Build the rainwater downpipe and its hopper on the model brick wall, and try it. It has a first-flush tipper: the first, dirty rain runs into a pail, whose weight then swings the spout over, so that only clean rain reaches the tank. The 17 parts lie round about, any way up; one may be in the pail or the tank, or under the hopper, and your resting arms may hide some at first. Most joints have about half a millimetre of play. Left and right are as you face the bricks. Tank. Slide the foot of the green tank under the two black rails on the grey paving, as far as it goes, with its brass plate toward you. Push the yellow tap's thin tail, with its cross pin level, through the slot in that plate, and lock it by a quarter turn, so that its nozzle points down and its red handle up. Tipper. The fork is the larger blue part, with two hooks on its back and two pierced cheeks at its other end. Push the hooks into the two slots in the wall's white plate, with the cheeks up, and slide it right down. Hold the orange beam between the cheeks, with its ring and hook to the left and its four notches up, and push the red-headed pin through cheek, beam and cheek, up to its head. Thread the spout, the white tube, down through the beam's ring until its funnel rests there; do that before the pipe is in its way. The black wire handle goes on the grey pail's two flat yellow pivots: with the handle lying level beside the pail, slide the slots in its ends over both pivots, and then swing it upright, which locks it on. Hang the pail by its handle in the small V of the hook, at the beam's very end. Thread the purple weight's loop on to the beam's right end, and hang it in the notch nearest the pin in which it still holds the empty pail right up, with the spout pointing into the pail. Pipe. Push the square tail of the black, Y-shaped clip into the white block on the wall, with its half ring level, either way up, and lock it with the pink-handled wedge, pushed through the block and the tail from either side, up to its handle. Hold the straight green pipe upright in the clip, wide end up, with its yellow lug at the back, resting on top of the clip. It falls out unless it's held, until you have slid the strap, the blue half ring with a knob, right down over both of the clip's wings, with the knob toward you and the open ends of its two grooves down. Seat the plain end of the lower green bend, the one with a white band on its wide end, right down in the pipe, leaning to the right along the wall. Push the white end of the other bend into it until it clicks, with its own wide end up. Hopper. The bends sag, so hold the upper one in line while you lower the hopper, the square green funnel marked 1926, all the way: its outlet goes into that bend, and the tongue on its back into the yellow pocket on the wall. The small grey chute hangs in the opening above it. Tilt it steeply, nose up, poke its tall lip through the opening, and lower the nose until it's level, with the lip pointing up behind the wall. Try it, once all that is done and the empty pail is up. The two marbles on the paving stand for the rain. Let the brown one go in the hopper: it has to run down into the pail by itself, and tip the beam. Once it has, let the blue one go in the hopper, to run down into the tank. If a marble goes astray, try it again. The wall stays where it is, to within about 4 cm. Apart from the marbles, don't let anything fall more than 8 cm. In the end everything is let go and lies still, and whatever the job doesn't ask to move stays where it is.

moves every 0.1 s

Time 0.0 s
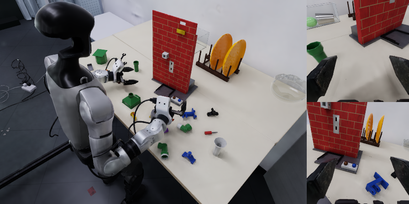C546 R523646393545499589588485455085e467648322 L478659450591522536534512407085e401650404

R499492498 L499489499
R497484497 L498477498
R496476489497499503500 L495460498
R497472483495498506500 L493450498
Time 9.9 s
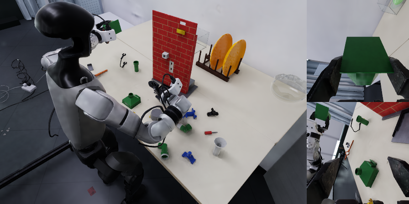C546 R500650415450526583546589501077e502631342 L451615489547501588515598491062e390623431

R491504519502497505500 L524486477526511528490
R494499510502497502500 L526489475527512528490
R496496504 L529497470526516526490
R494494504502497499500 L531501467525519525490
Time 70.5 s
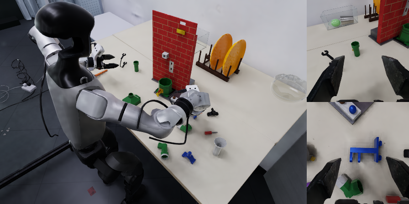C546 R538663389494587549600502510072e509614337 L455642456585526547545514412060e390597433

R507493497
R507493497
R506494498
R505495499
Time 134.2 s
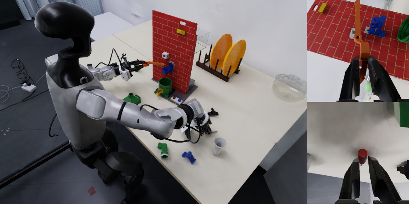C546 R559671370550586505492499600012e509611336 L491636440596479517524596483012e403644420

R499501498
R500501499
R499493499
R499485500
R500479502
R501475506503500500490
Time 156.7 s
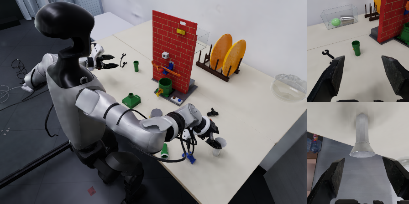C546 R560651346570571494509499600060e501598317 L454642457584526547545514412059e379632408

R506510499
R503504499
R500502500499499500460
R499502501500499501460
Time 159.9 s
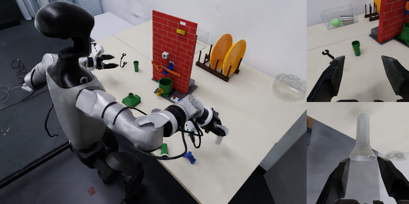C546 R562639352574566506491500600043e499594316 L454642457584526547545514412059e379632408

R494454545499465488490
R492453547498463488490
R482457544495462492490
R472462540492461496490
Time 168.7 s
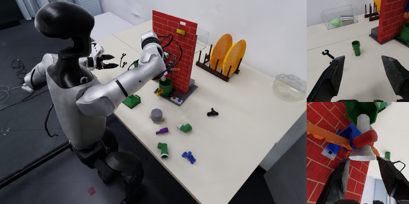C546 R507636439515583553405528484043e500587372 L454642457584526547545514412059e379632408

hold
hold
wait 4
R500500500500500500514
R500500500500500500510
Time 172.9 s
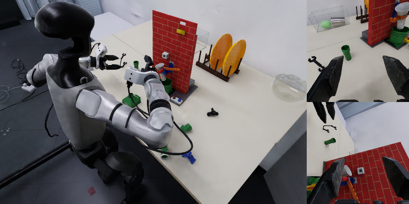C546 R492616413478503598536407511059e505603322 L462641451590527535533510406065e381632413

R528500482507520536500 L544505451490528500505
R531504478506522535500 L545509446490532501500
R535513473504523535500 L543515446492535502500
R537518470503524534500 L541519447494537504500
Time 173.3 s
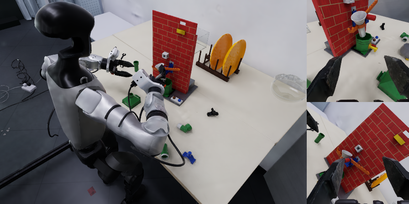C546 R505619404508495600570429491059e501601316 L479641433596527494494501400068e392634423

R538525465501525534500 L538524446498538506500
R540529461500526533500 L536526444500539507500
R536534456499526532500 L531529443504539510500
R533536453499525531500 L528530444508539512500
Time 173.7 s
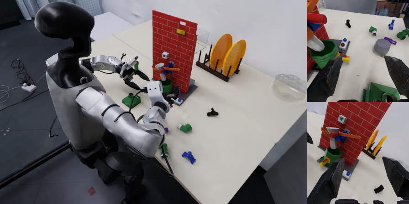C546 R517629392535504594584455470059e498599313 L492647416584531455453500412068e408636431

R528536452498523528500 L522532448513537515500
R525534454498521526500 L519533452516534516500
R518528463498516521500 L514531461520529517500
R513522471498513516500 L512528469522525516500
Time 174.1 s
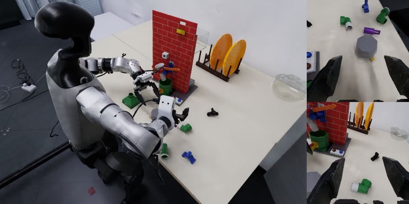C546 R527641376555521581584481448059e496596311 L501656396548555432417503444068e433632432

R506513483499507510500 L508522481519518513500
R501508490499504505500 L506517488515513510500
R499505495499502503500 L504509496509507506500
R498505496 L503503500505503502500
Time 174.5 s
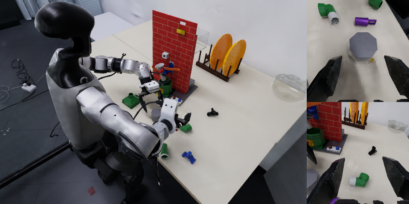C546 R529642374557524579582484445059e496596311 L502662392530570435409500458068e444628429

R498504496 L503499501
R497504497 L504496500
R498503498 L504496500
R498502499 L504495499
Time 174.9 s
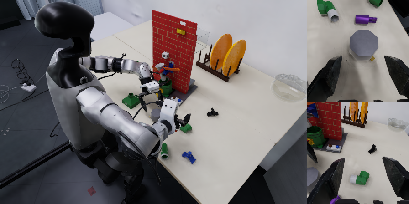C546 R528643373557525578582485445059e495596311 L503662392530571436409500458068e444628429

L503496499
L502497499
L501498500
hold
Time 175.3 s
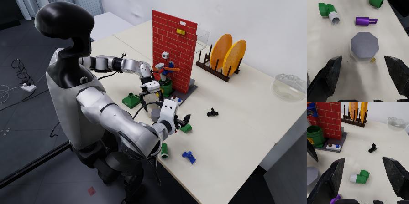C546 R528644373558526578582486444059e495596311 L503661392530571436409501458068e445627429

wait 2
L502505496
L503510492501499501500
L504514490
L503517491502498502500
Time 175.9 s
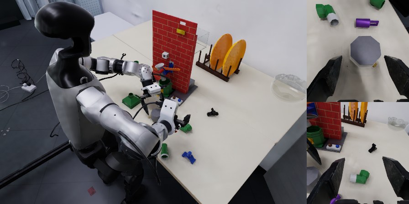C546 R528644373558526578582486444059e495596311 L505663389530571437409502458068e446628427

L502517491501497502500
L502517490501498502500
L501512494
L500508498
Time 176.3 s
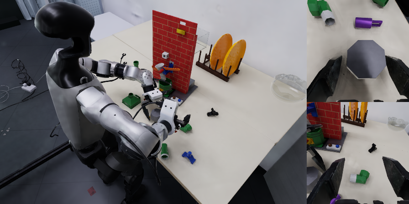C546 R528644373558526578582486444059e495596311 L506667386530572438410501457068e448630424

L499504500500499501460
L499503500500499500460
L498503500500500500460
L498503499500500501460
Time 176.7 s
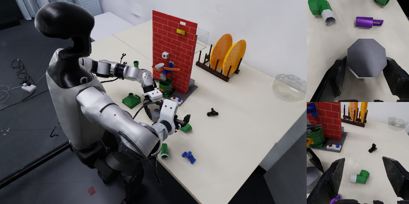C546 R528644373558526578582486444059e495596311 L506668386531572438410501456052e448630424

L498503500500500501460
L498503501500500501460
L498502500
L499502500
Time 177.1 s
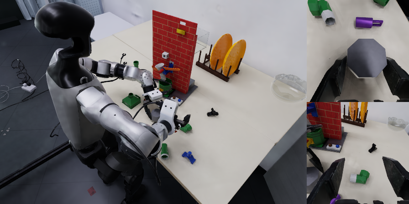C546 R528644373558526578582486444059e495596311 L506668385531572438410501457052e448630424

L499502500
L499502501
L499494502
L499486502
L499480502
L502474500
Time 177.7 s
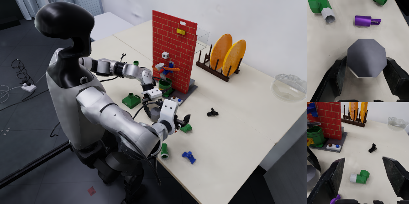C546 R528644373558526578582486444059e495596311 L505665387529574439410500456052e447629425

L503479498
L503486498
L503491499
L503492499
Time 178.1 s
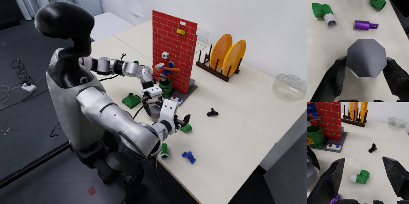C546 R528644373558526578582486444059e495596311 L504663386529574439410499456052e448628426

L503492499
L504492499
L503494500
L502496500
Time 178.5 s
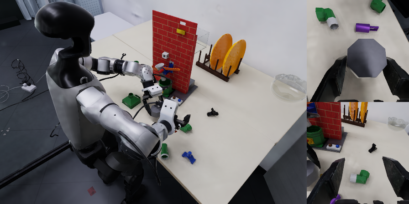C546 R528644373558526578582486444059e495596311 L505661386530573439410500456052e448627426

L501498500
hold
hold
hold
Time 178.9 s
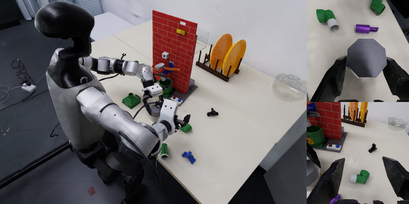C546 R528644373558526578582486444059e495595311 L505661386530573438410501457052e447628426

hold
R496500504502496505500 L497496501494497499490
R492499508503493510500 L493492503488496498490
R486498514505489518460 L487484504477493495490
R481497519507486523460 L485477505471491493490
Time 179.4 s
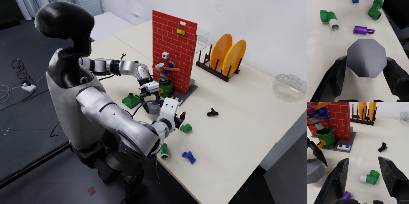C546 R524644376545530584588500453036e495594311 L502659388536560429413493450052e441632428

R477498524508483528468 L484468510467486490490
R475497525509482530487 L485461514466483489490
R474496526509482532500 L484458520466480489490
R474497526510481533500 L484457524467479489490
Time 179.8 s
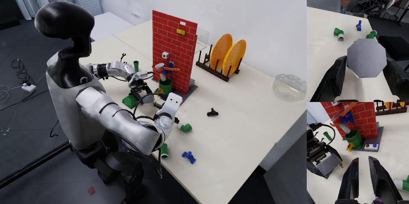C546 R515643384517532593591532472014e496595312 L496651394555529422424480439052e425639429

R475496525509481533500 L483461531468478491490
R475496524509481533500 L482465535469478492490
R477495523508482531500 L482477540471478493490
R479494522508483529500 L481487543473478493490
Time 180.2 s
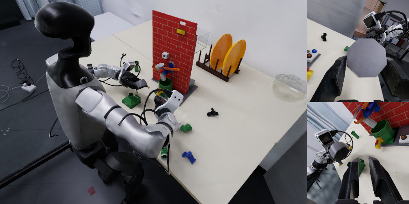C546 R504643394479520596570572501014e500605316 L489640409579493440443458429052e410644423

R479492523509483529500 L484496537480483495490
R479489524511482530500 L487501529485487496490
R480487525511481531500 L493502515492494498490
R480488523510481531500 L496502505496498499490
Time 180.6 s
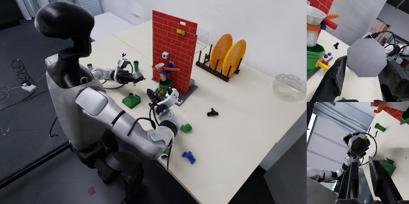C546 R494641403454495589535591523014e503620324 L485640419587480454451450428052e405646418

R481490521509483530500 L498502498
R483492519508484528500 L498502496
R487494515506487522500e495524533 L498502496
R491495511505490516500e493520526 L498502496
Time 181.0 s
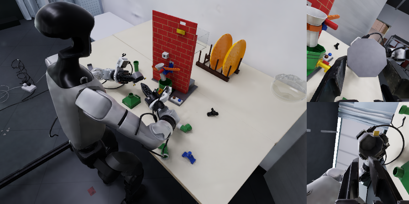C546 R487639410443472578500594534014e502630337 L485640419587480455451450428052e405646418

R498494505504495508500 L498502496
R502494502502499503500 L499502496
R502492502 L499500497
R501491502
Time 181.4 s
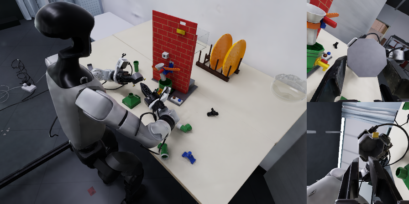C546 R486640410443470576495594534014e501632339 L485640418587480454451449429052e404646418

R501492502
R501492501
R501494501
R500495501
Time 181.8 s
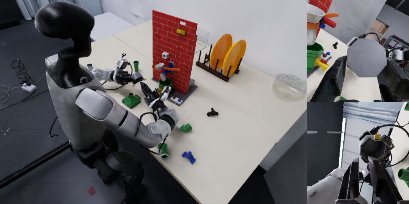C546 R486639410443468576494593535014e501632339 L484640418586480454451449429052e404646418

R501496501
R500498501
hold
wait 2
R497499504
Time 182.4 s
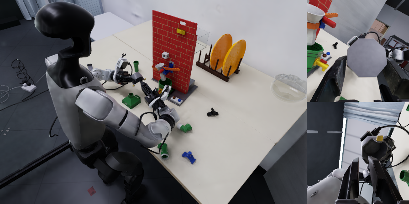C546 R486638411443467576494593536014e501632340 L484640418586480454451449429052e404646418

R494497509501500500500
R494497508
R495496508
R495497507e492511505
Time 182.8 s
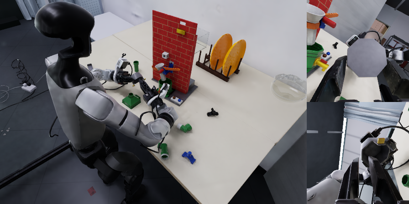C546 R485637413443467575494593536014e501633341 L484640418587480454451449429052e404646418

R494497508e490513506
R496499505
R498500504
R495500505500500500500
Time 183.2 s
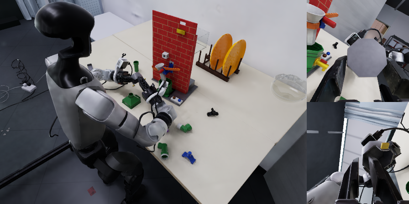C546 R483636416444466575494593537014e498636343 L484640418587480454451449429052e404646418

R493499506
R494499505e491509506
R496500503e492508505
R498502501
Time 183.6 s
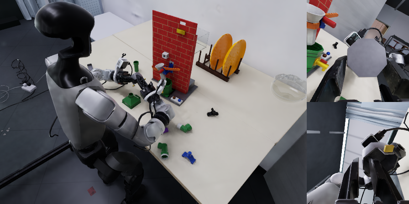C546 R482635417444465575493592539014e496639344 L484640418587480454451449429052e404646418

R500503499499499498486
R499502500499499499486
R498501500
R499502500
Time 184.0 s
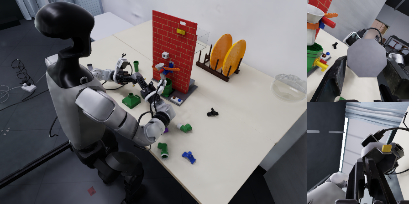C546 R482635417443465575494592538003e496638344 L484640418586480454450449429052e404646418

R499502500
R499502500
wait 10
L500500500500499500514
L500500500500500500510
